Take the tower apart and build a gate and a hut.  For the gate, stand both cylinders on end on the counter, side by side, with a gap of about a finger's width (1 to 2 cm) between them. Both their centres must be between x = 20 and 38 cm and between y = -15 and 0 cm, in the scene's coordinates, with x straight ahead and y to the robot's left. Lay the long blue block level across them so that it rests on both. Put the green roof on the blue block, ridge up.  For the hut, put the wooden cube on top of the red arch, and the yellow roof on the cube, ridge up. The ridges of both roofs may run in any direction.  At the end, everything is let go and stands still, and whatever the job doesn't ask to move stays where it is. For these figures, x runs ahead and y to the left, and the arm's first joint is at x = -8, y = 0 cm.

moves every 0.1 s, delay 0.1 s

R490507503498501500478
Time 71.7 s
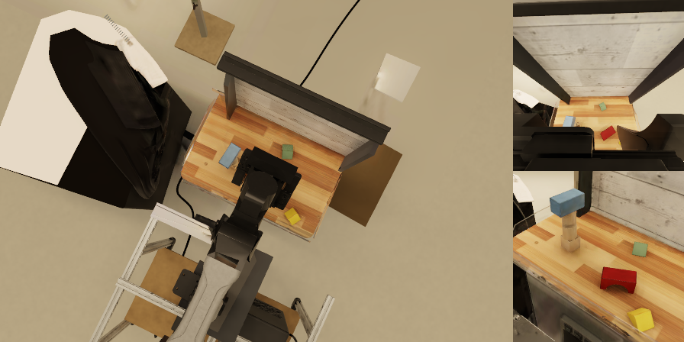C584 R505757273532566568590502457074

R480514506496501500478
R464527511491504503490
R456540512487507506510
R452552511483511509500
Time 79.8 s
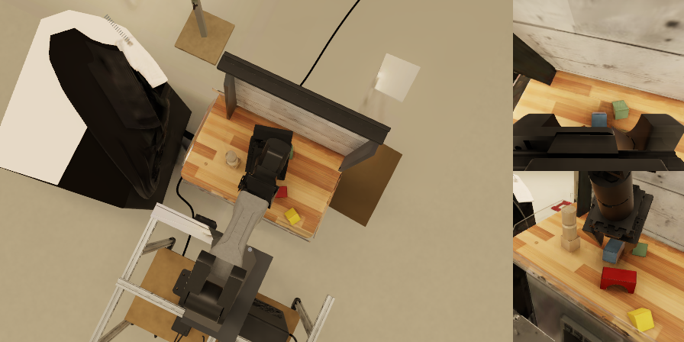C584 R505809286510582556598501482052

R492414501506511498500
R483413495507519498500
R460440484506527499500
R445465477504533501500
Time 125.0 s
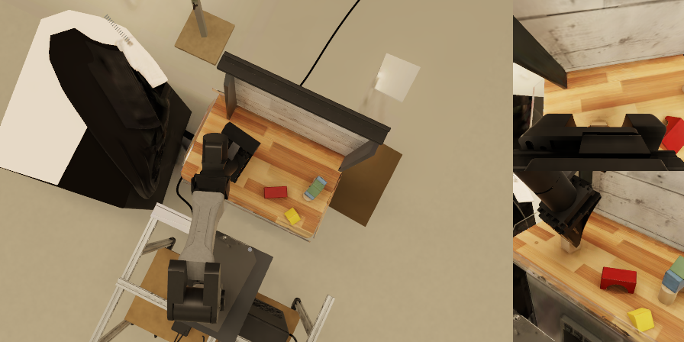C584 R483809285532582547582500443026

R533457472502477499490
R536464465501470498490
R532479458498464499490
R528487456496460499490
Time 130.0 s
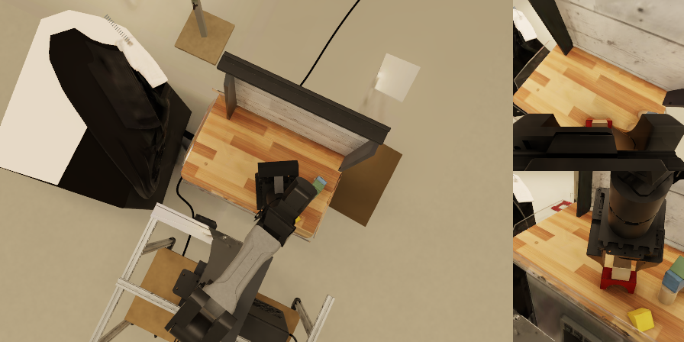C584 R510800265495583556600501508053

R522465471487478496500
R525489456480470496500
R519518447474466497500
R513530445472464497500
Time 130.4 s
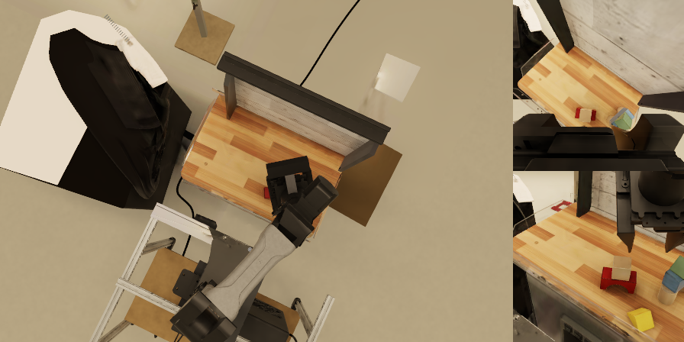C584 R519787263495586551598494520052

R509525457479469496500
R511516471486475494500
R510508484493483494500
R507507490495489496500
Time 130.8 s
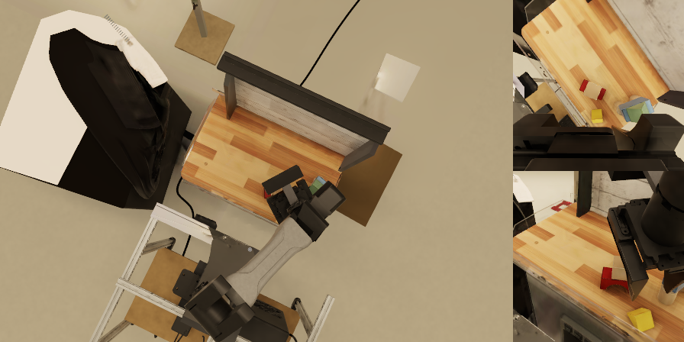C584 R523797250485595526587500550052

R504506493496494498500
R502504495497496499500
R502502496
R501501496
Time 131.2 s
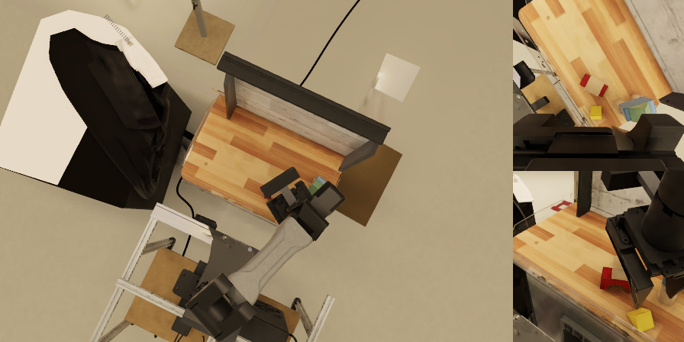C584 R524799248486597522584499555052

R501501497
R501501497
R500501497
R499501498
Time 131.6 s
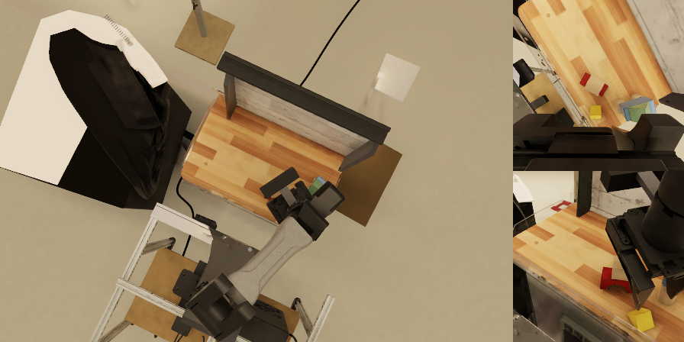C584 R524799248487597522583499556052

R499501498
R499501498
R499501498
hold
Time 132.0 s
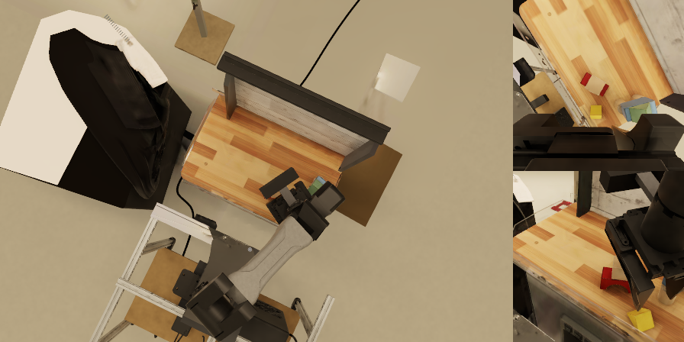C584 R524799248486597521582500557052

hold
hold
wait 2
R497505504501499501492
R494511509500498501492
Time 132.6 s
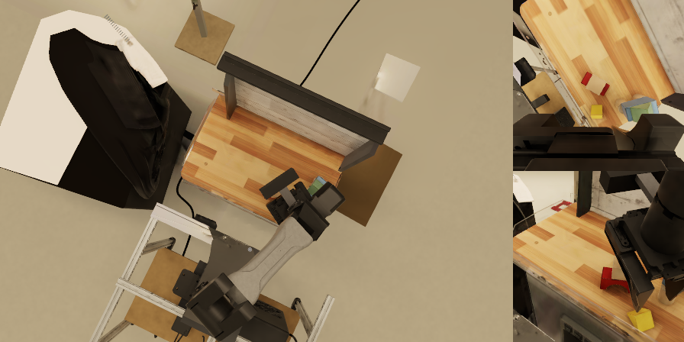C584 R524799248486597521583500556050

R494521510
R497527510
R499524510
R503517510503500497500
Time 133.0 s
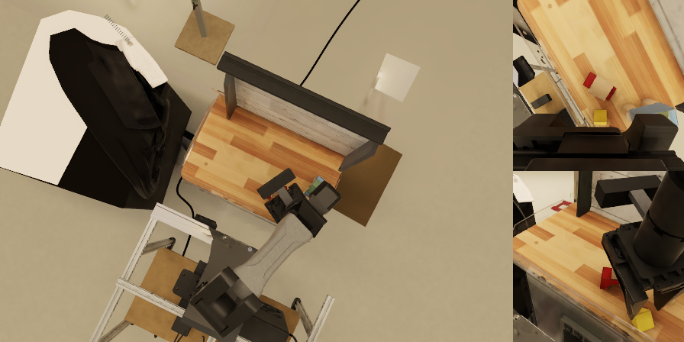C584 R521806247482597518582504558044

R505507512504500497500
R505502512504500497500
R504500510503500497500
R502500509503500498500
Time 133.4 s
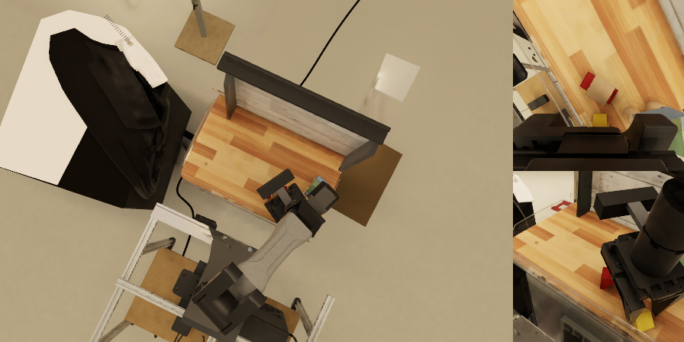C584 R522809248483597518582503558044

R501499508
R500499507
R500499506
R500499504
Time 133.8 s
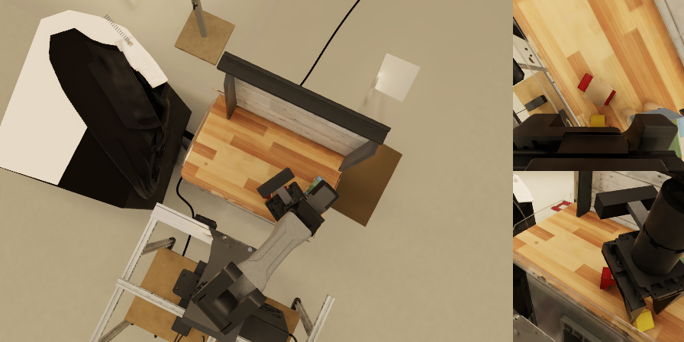C584 R522809249485597520581501558044

R500499502
hold
hold
hold
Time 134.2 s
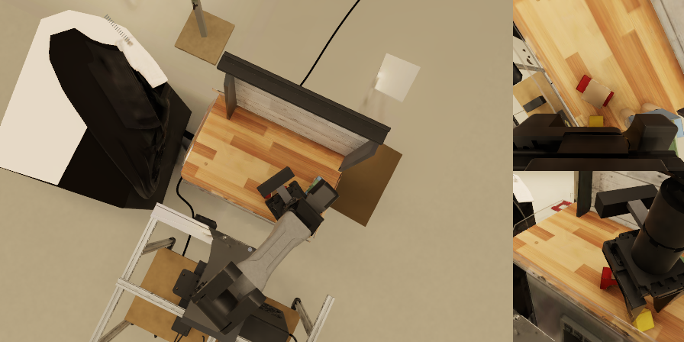C584 R523809250485597520582500558044

R500499500500500500460
R500499500500500500460
R500499500500500500469
R500499500500500500475
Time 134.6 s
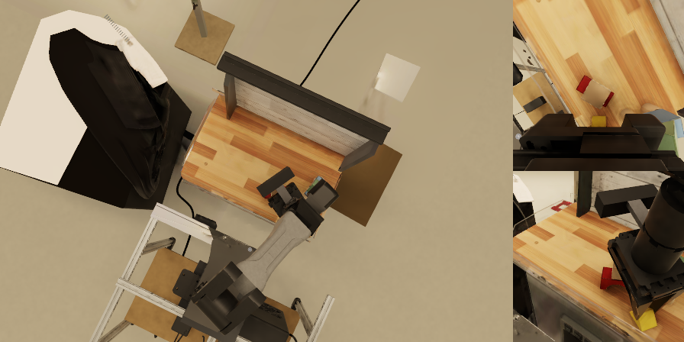C584 R522809250485597521582500558026

R500499500500500500475
R500499500500500500475
R500488500
R500477500500502500490
R499458501501509500490
R500442504501517499490
R494433509502525498490
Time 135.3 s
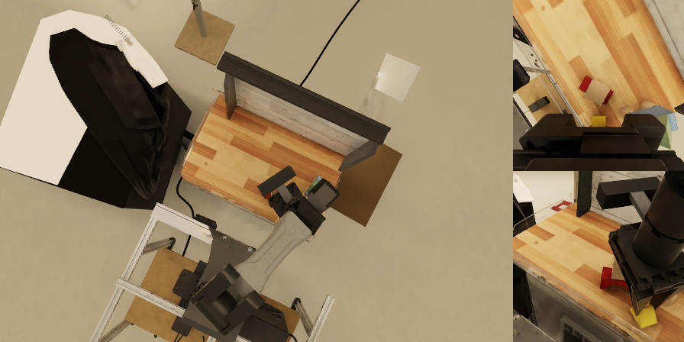C584 R522804250485597520584502554026

R487433511501531500490
R475451516499533502490
R467467521497534503490
R469487518496528503490
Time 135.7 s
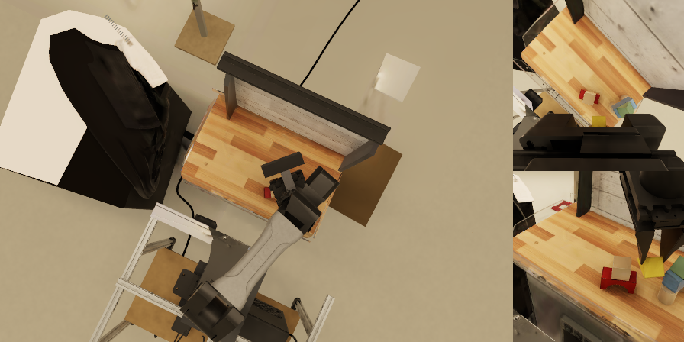C584 R519785257493596528595498532026

R477497514497523502490
R491500507498518500490
R499501504499513499490
R504501503499509498490
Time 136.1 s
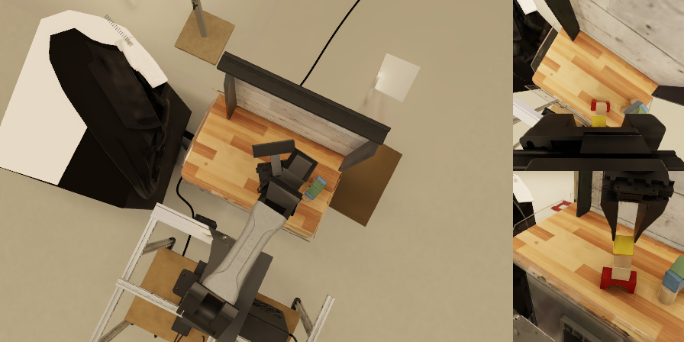C584 R510784262494596526599502516026

R505501502500505498490
R504501502500503498490
R504501501
R504501501
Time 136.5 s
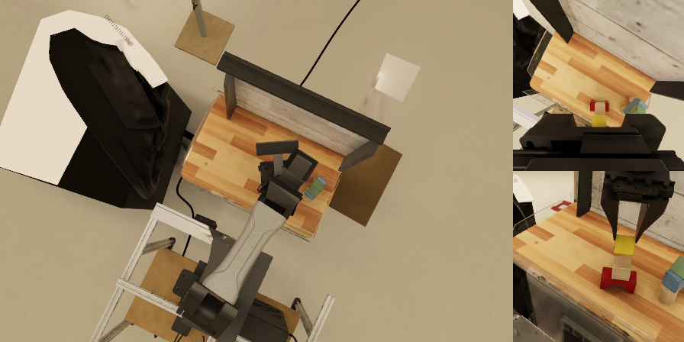C584 R510784262496596526600502508026

R504501500
R503501500
R502501500
hold
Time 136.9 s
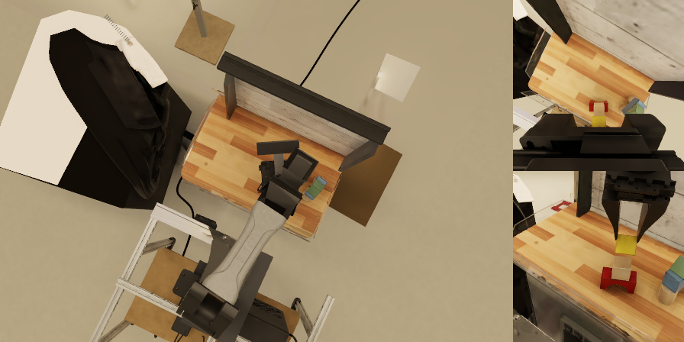C584 R511784262497596527600501508026

hold
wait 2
R499506504499499500490
R500511507499498501490
R500519509
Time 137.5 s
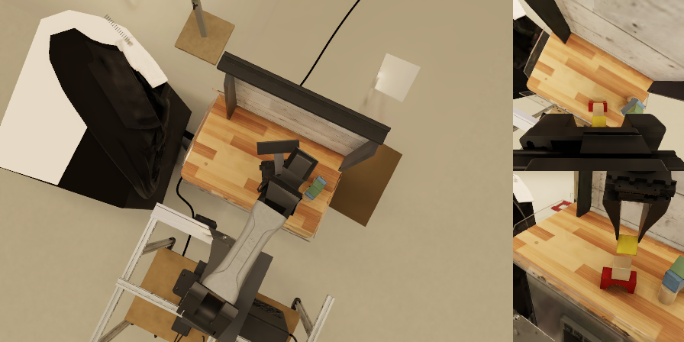C584 R511784263498596526600500508026

R500524507
R500523505
R501520504
R502513505
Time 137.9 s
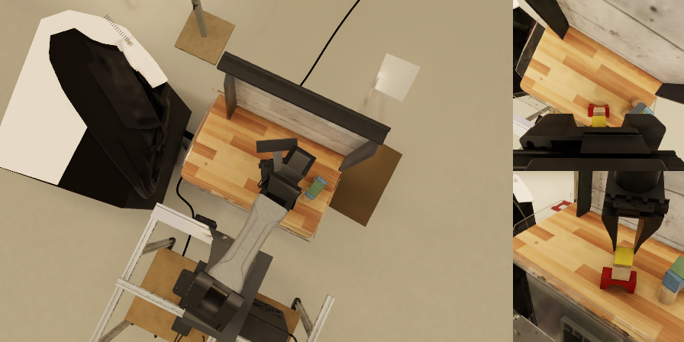C584 R511791264496597524600501509026

R502509504
R502505504
R501503503
R501501502
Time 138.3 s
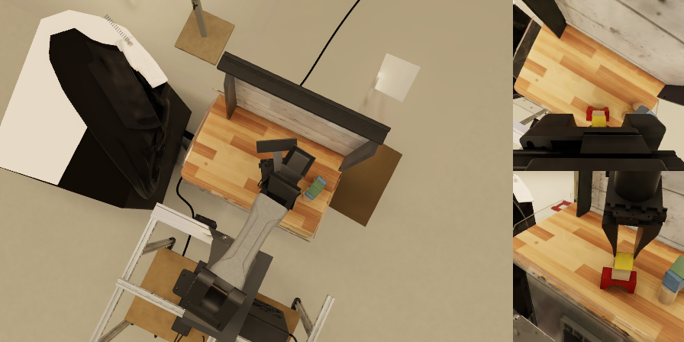C584 R511794264497597525600500509026

hold
hold
hold
hold
hold
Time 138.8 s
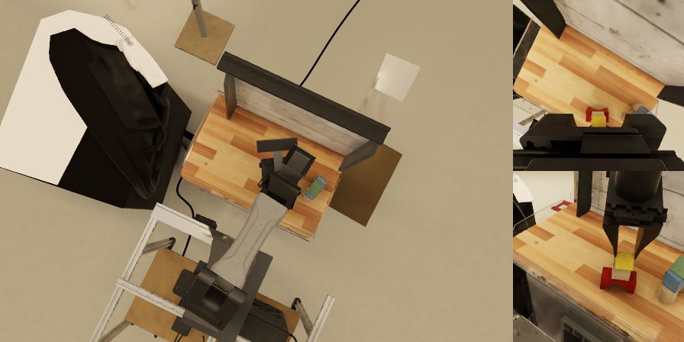C584 R511794265497597525600500509026

hold
R500499499500500500527
R501499499500501500527
R501490499500501500526
R501481499500501500506
R501463496
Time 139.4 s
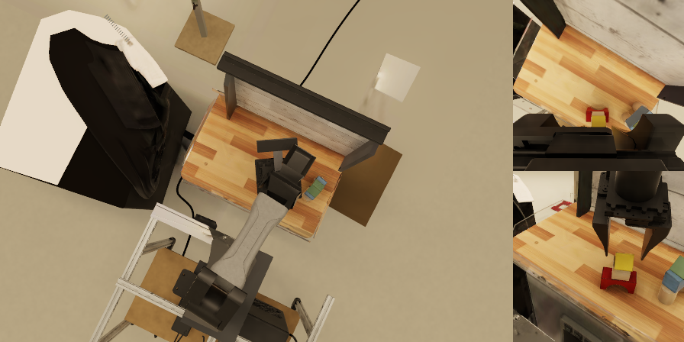C584 R511794265497597525600501509053

R502448493
R502450476
R500457458
R498471451
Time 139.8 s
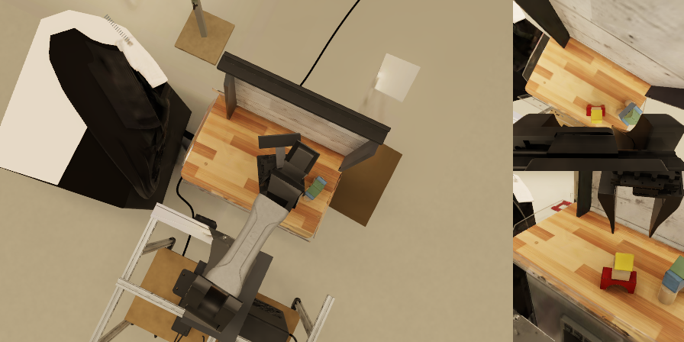C584 R513782264499596527600499508052

R497479456
R494490471498497501500
R493496480498496502500
R495497487499497501500
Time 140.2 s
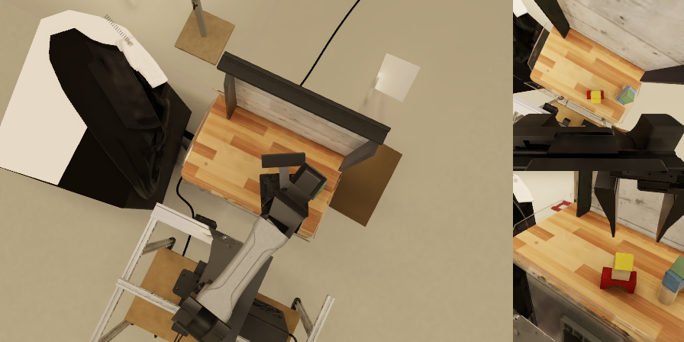C584 R513777254499597525600499507052

R497495491
R497495493
R497494493
R497494493
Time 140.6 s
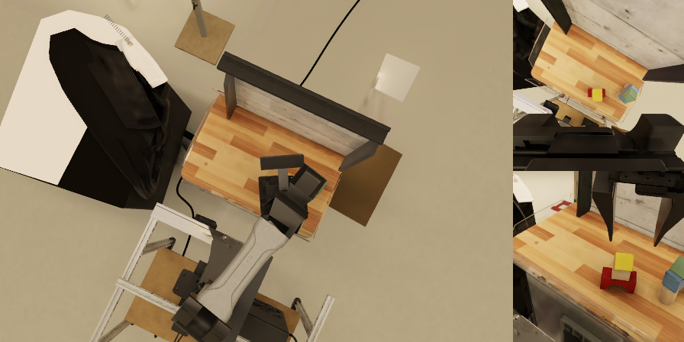C584 R513777253498597524600500508052

R497494493
R497495494
R498497497
hold
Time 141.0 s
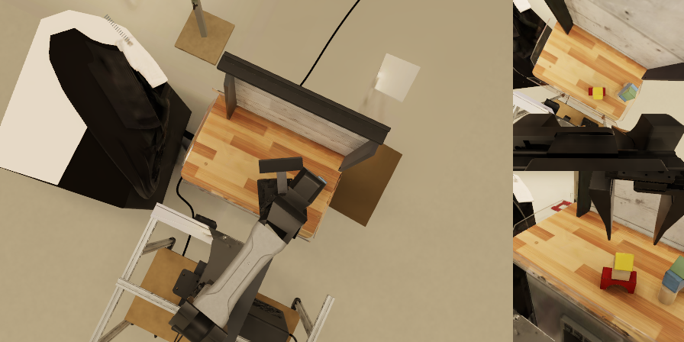C584 R513776251499597525600499508052

hold
hold
hold
hold
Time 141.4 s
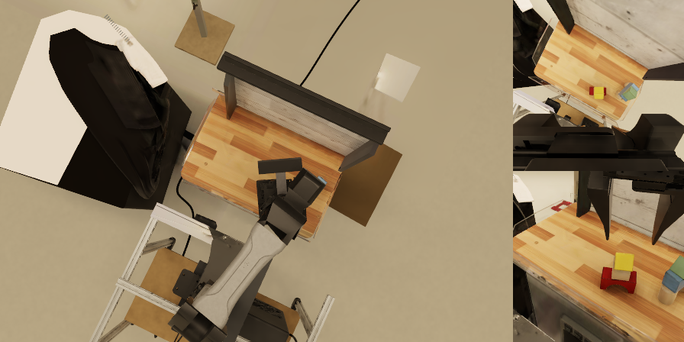C584 R512775251498597525600500509052

hold
hold
hold
hold
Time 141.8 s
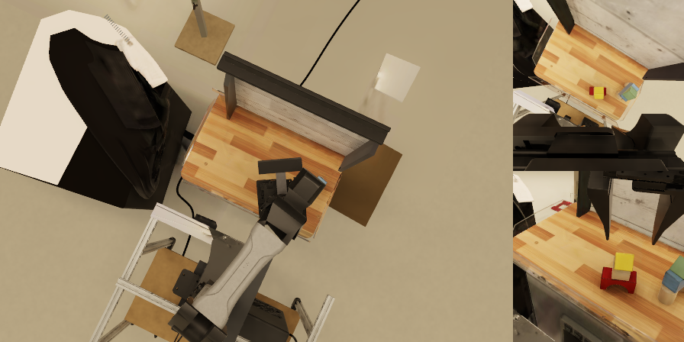C584 R512775251498597525600500509052

hold
hold
hold
hold
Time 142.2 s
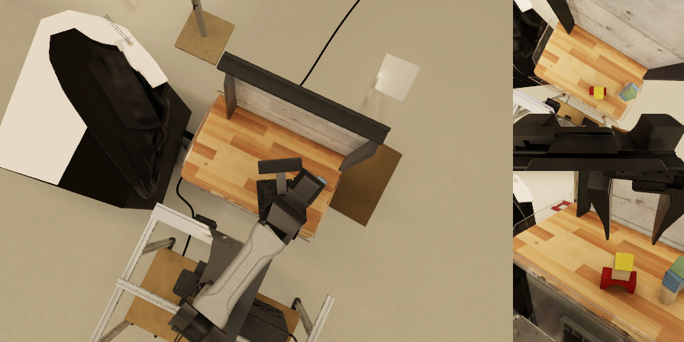C584 R512775251498597525600500509052

hold
hold
hold
hold
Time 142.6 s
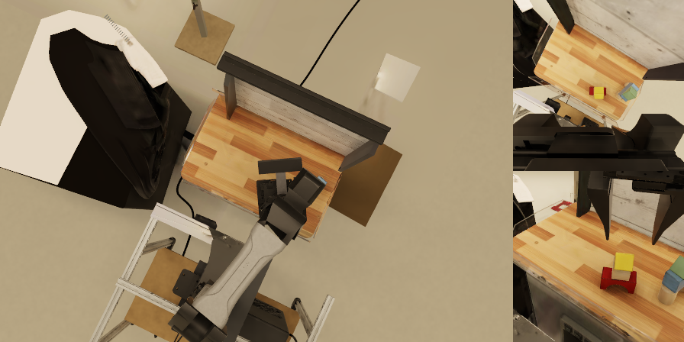C584 R512775251498597525600500509052

done
